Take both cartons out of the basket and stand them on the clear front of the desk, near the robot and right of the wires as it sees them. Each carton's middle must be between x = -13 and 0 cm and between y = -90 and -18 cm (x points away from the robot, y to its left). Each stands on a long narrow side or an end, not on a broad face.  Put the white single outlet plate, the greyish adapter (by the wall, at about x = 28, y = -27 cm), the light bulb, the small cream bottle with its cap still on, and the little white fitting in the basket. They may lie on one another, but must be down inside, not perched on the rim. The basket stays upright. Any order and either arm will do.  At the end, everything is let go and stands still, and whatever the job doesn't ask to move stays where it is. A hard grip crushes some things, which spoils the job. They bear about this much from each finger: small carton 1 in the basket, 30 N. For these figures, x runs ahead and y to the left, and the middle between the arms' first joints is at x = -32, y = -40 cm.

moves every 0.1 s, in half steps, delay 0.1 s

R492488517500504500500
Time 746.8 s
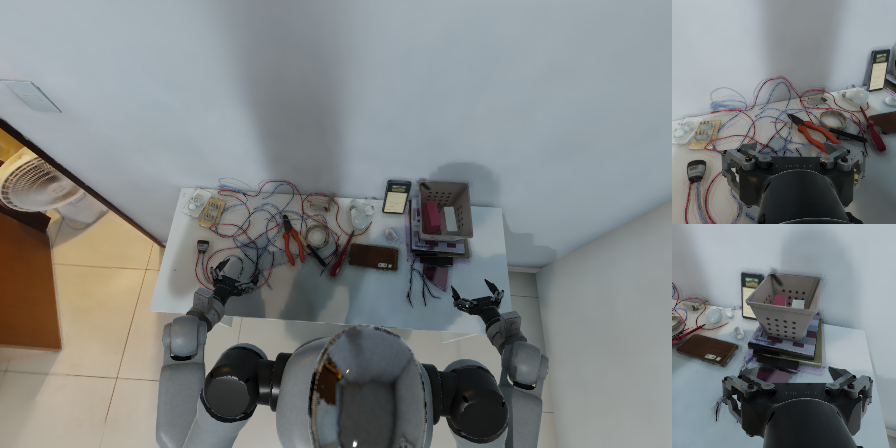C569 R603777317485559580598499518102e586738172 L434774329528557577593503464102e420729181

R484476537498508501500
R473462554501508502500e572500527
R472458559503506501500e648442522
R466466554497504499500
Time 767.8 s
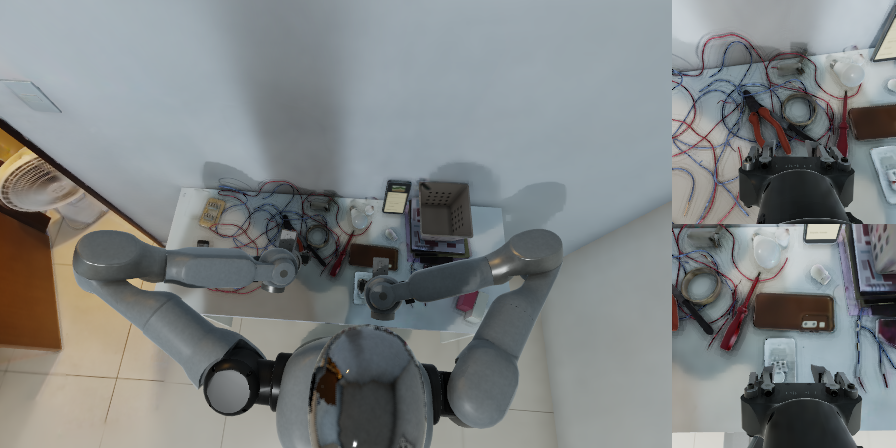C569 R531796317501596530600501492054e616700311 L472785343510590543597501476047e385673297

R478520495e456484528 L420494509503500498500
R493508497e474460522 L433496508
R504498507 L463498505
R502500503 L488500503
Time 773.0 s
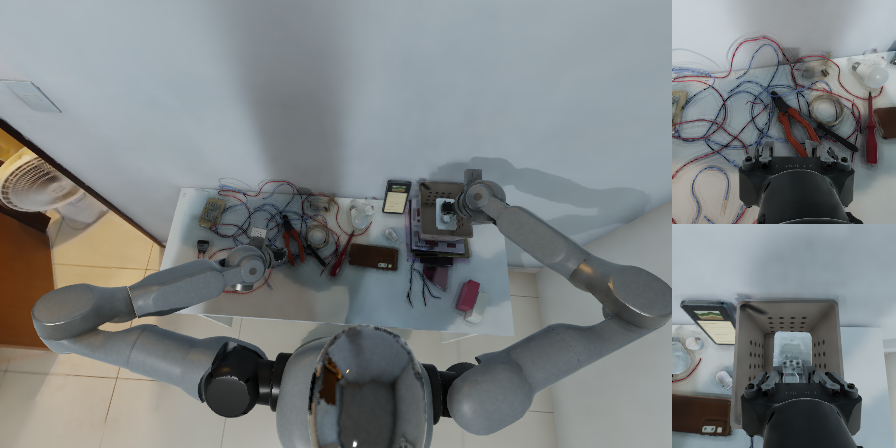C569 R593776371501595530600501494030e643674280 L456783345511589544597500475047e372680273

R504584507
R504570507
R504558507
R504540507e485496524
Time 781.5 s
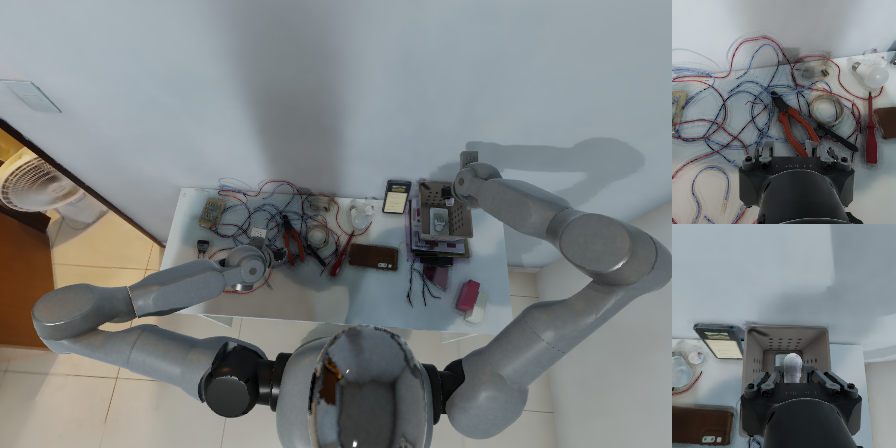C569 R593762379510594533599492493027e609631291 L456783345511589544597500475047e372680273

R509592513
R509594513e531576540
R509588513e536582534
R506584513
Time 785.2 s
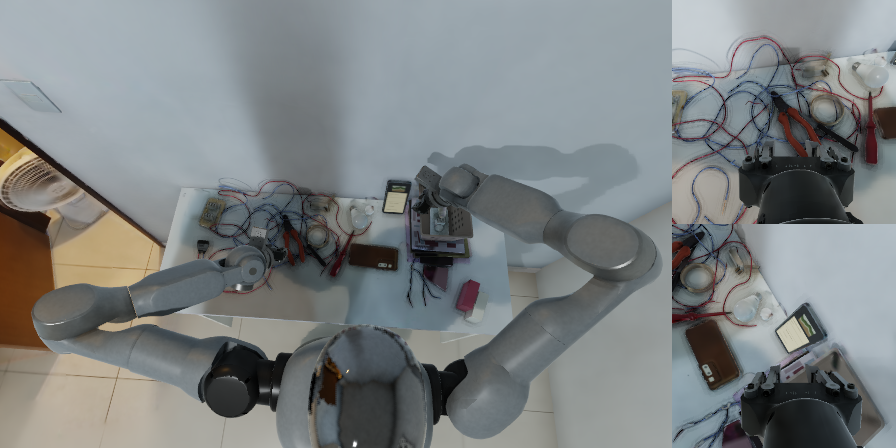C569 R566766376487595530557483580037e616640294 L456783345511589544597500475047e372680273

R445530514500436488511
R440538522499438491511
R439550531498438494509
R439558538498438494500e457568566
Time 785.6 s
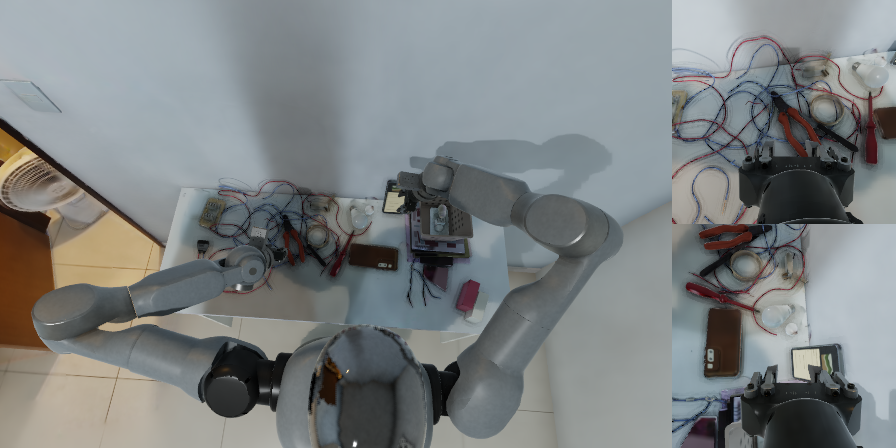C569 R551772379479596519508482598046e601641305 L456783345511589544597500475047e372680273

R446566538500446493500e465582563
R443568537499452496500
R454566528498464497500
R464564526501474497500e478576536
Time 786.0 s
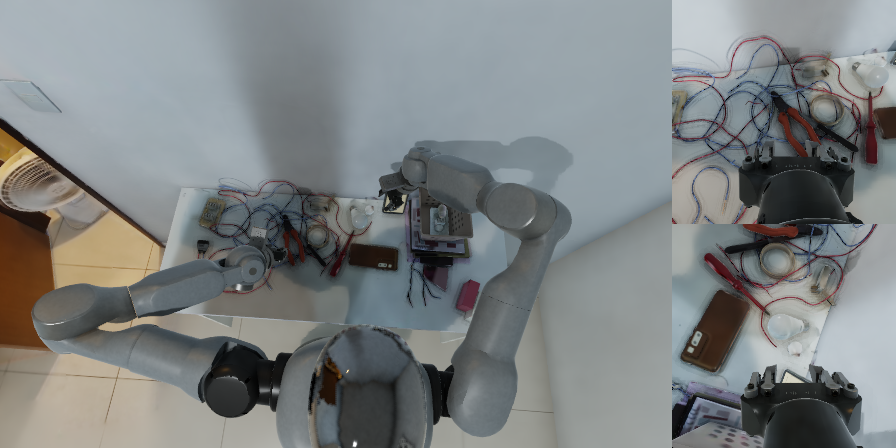C569 R540785385477597510469483594048e593655317 L456783345511589544597500475047e372680273

R478556517502488499500e504572524
R478550507499498503500
R493526504
R498508504
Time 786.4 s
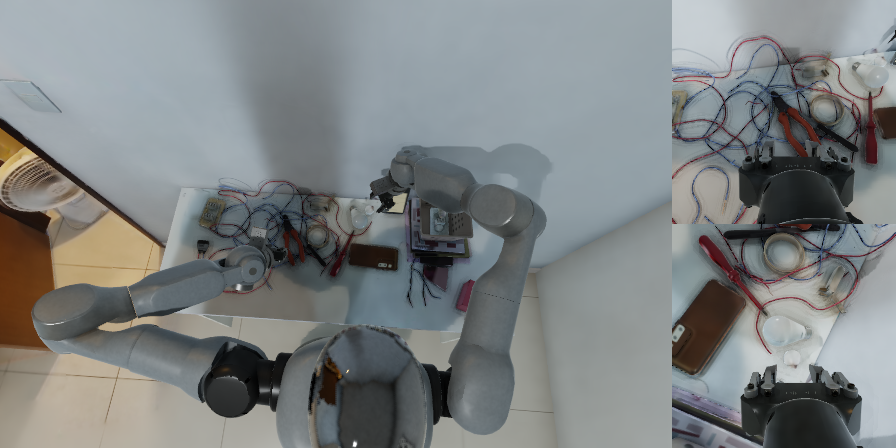C569 R535796388478597508461484590048e590666322 L456783345511589544597500475047e372680273

R499498503
hold
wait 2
R494512502
R491524501
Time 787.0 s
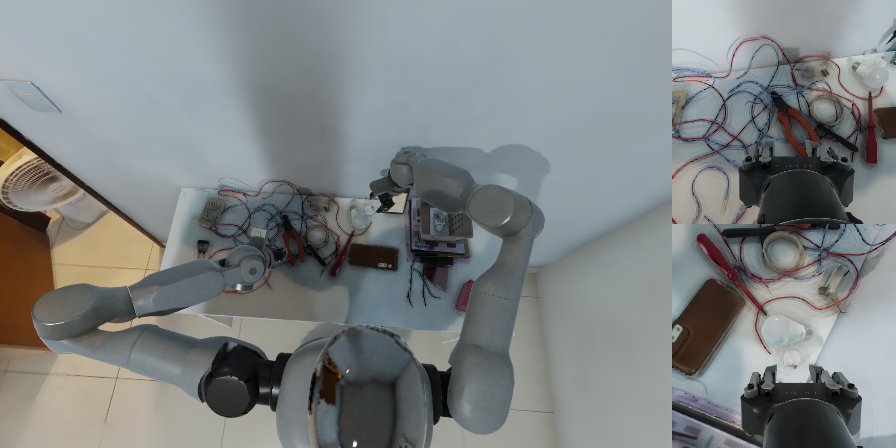C569 R535796388477597508461483590048e590668322 L456783345511589544597500475047e372680273

R488540500
R488546503e508556509
R491546504e514562507
R489542502
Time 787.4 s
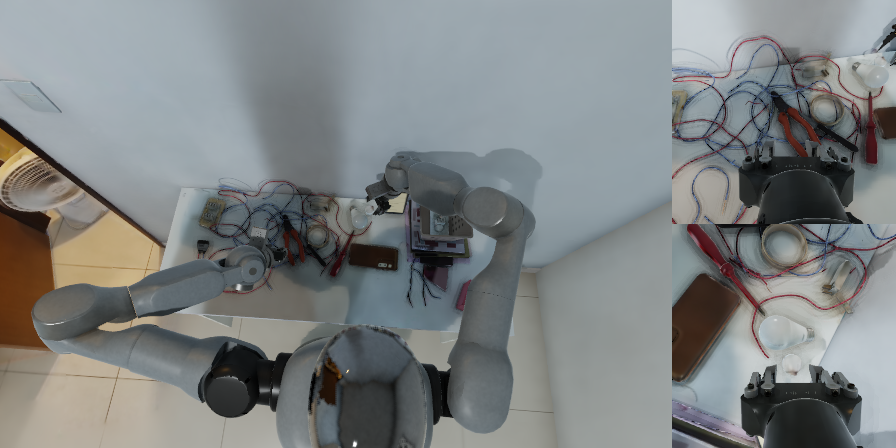C569 R533804389478597508460483590048e589674324 L456783345511589544597500475047e372680273

R495530503
R497520502
R497510502500500500468e509522499
R498504501500500500468e511518498
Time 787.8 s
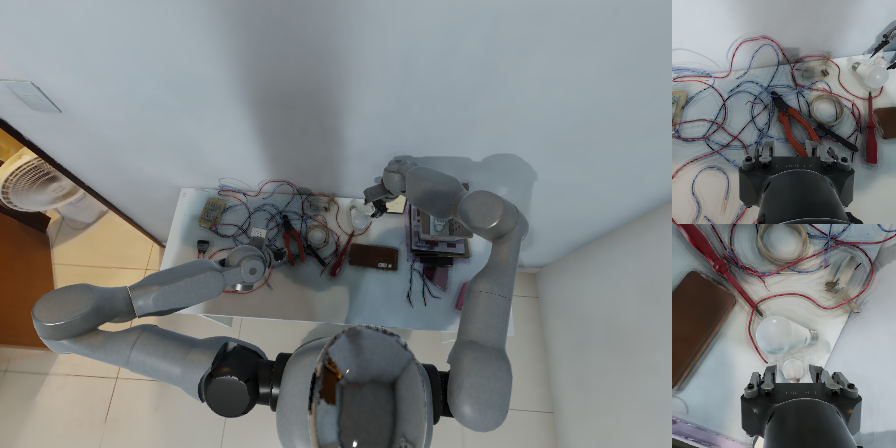C569 R531809389478597508460483590044e589680324 L456783345511589544597500475047e372680273

R500502500498502501476
R504502499500500500485
R503500501500500500485
R502500499500500500485
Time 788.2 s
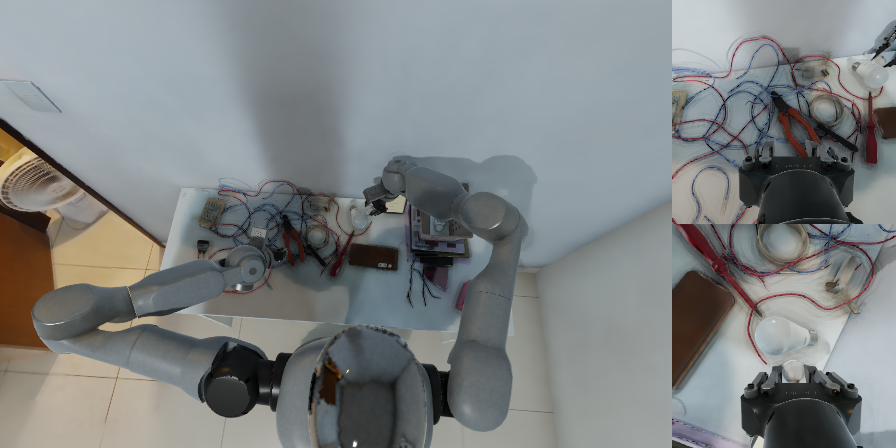C569 R531809389477597508460483590032e591681324 L456783345511589544597500475047e372680273

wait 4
R506484498
R509466496
R517444496
R521432491500504500490e548468478
R528418484502506499490e561462469
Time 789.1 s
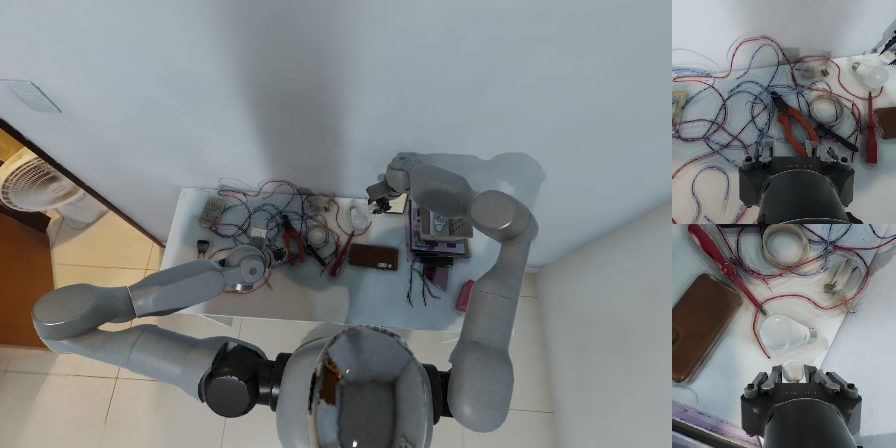C569 R534802388478597508460484590032e595676322 L456783345511589544597500475047e372680273

R528412477502506499490
R534406471502506499490
R541404468503506498490
R549408468503508498490e566452445
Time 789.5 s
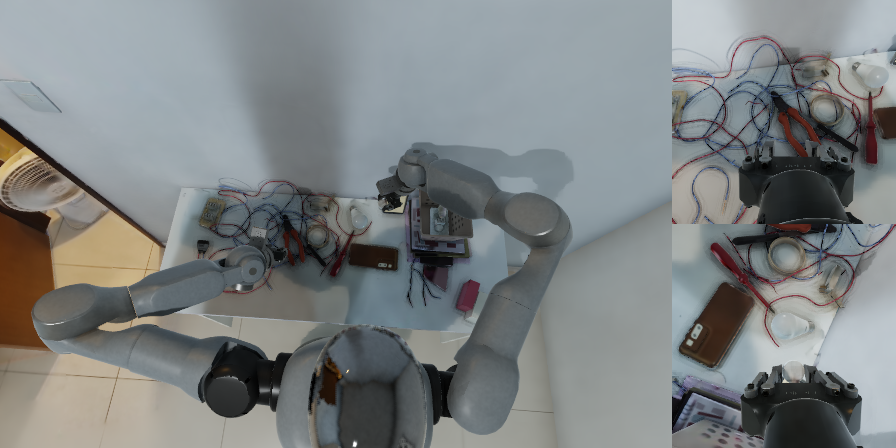C569 R542784383480597510465483592032e606667315 L456783345511589544597500475047e372680273

R549412468503508498490e565462443
R557426477503510498490
R568436487504512495490
R585458499504516495490
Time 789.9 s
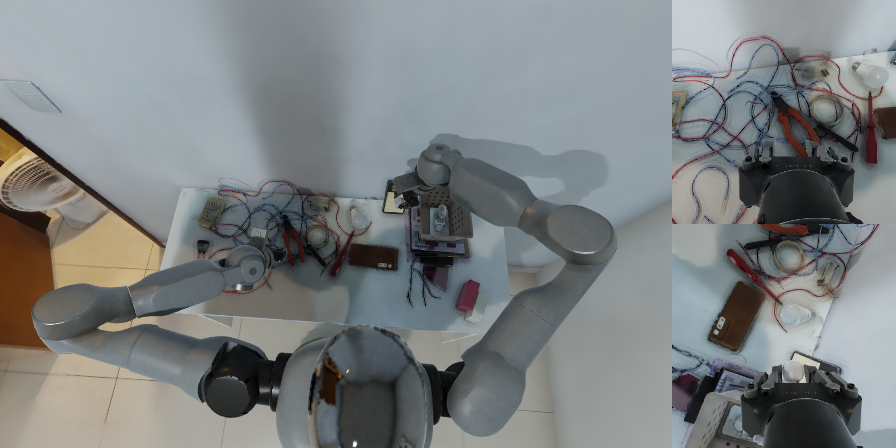C569 R553768378483598513471482594032e618659304 L456783345511589544597500475047e372680273

R595470507506516494490e549502454
R604486513505518492490e548514459
R599490516504518495490
R589506519505516497490
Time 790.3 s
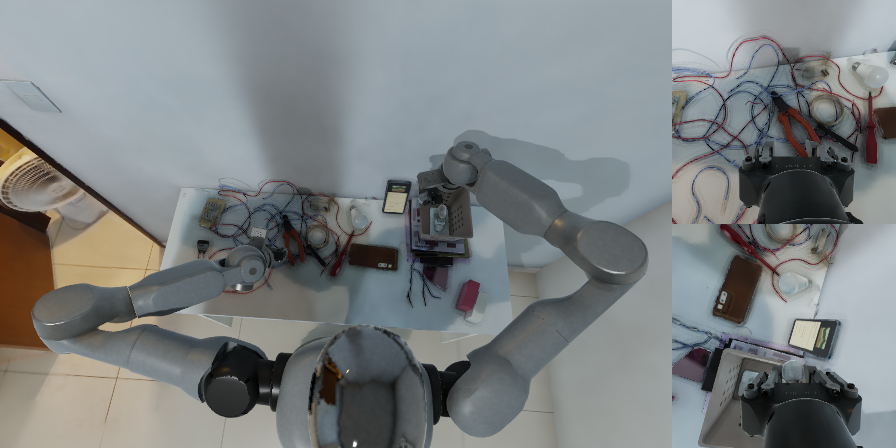C569 R572763379489598518481480596032e626658296 L456783345511589544597500475047e372680273

R580518520504514495490
R552542514502510496490
R535556513503506498490e512540507
R516576506e505550516
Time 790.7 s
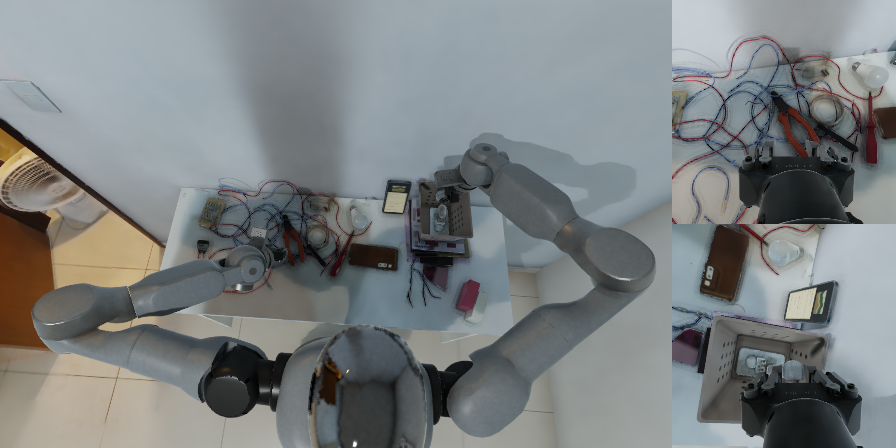C569 R586768383494597522488478597032e630661294 L456783345511589544597500475047e372680273

R500586507
R493584507
R493578507
R495566508
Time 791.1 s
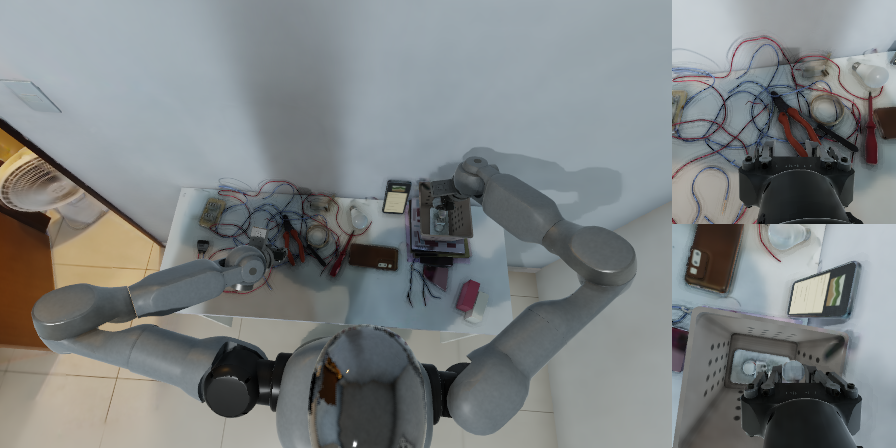C569 R586784384494597522489477597032e630670297 L456783345511589544597500475047e372680273

R496556505e494542516
R499538506e498536511
R498528504
R501512504500502500514
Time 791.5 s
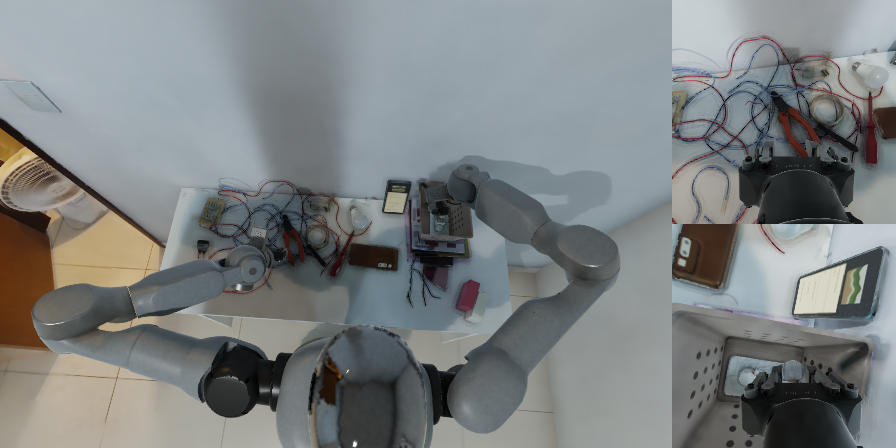C569 R586794385494597522489478597032e629676300 L456783345511589544597500475047e372680273

R499504503500500500510
R498498504500500500508
hold
hold
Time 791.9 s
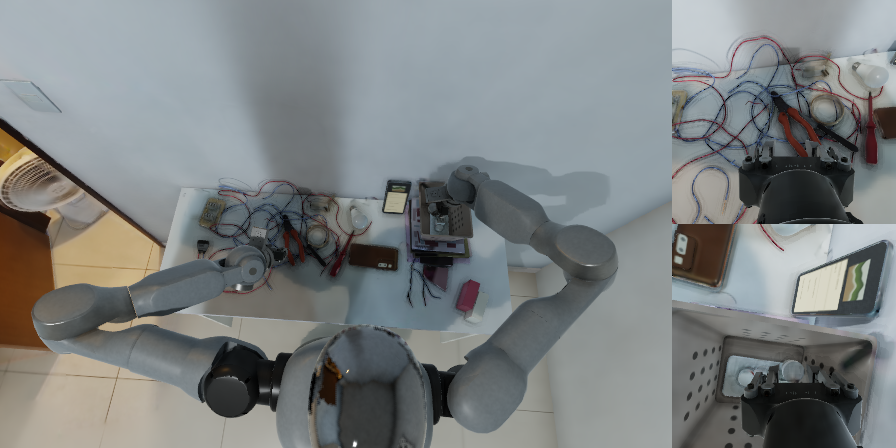C569 R586795385494597522489478597040e629677300 L456783345511589544597500475047e372680273

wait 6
R501484497
R501466494
R503440493
R505426492
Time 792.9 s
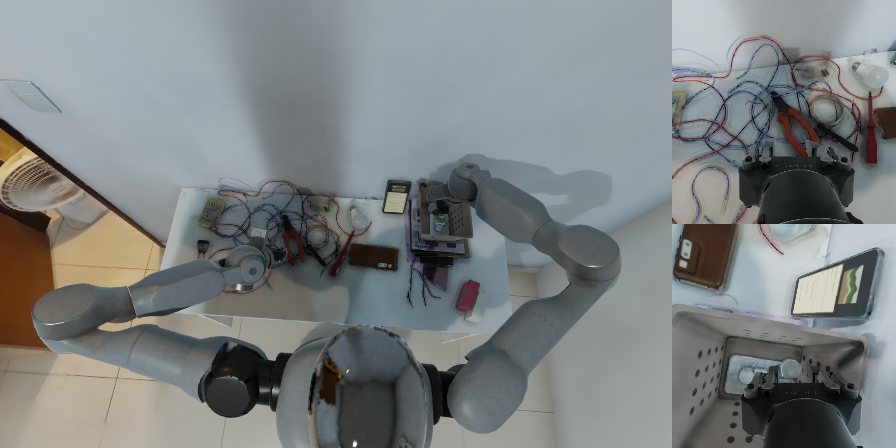C569 R586791385494598521489478597040e629675299 L456783345511589544597500475047e372680273

R500412493
R496406491
R476414489501500504500e515482476
R462428486e511492483
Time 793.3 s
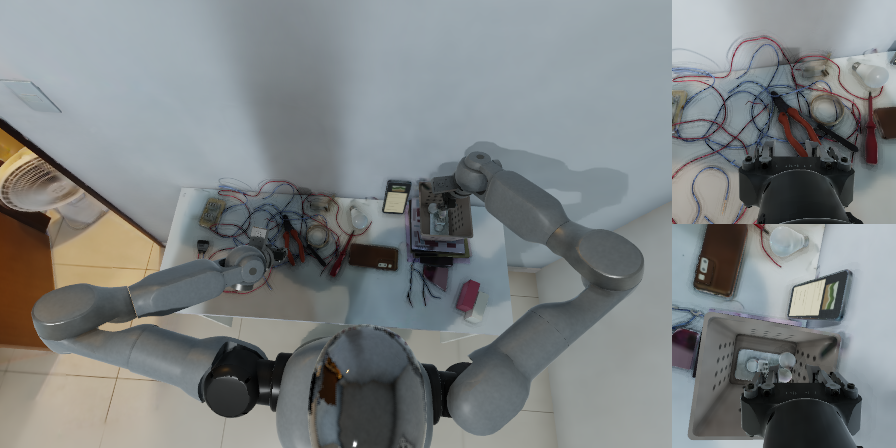C569 R585774383494598521490479597040e631668295 L456783345511589544597500475047e372680273

R439454483498502508500
R420472480498502511500
R404492481496502512500
R394506484496502512500
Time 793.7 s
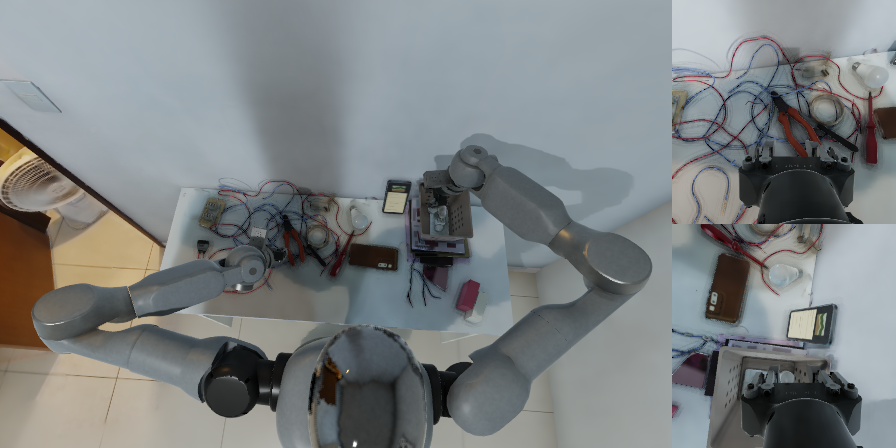C569 R572765379488597519493480598040e631667295 L456783345511589544597500475047e372680273

R391518490496500512495
R392522496496500512495
R397528510496502512500
R399532521496502512500
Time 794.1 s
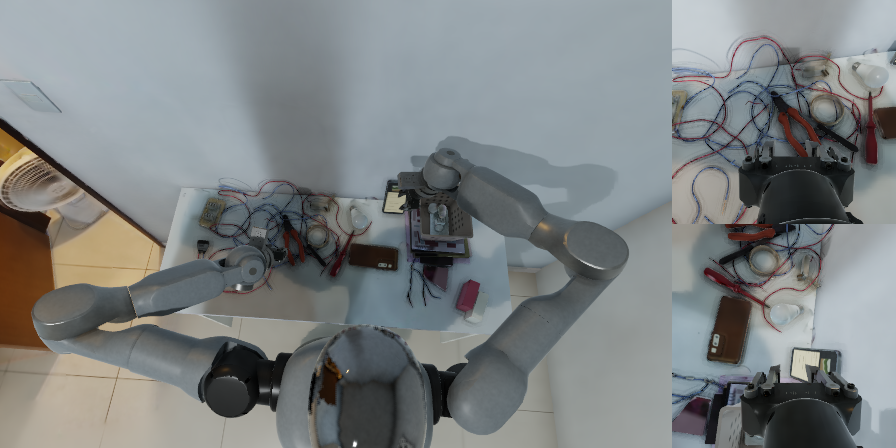C569 R550769378479596517496482598037e625671302 L456783345511589544597500475047e372680273

R400536527496504512500
R400538530496504512500
R400538530496504512500
R400538530496504512500
